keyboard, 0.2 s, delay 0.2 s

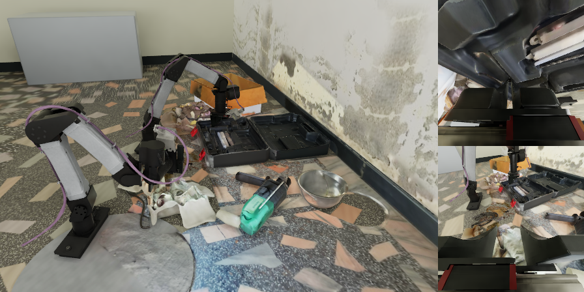R -157 548 910, 23 5 97, 97 5 -23, 56. L -25 681 1475, 1 100 -1, -31 -1 -95, 6. Camera 729, 0 48 88, 100 0 0

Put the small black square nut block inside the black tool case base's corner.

R> a3 w6 q1 L> f1 x6
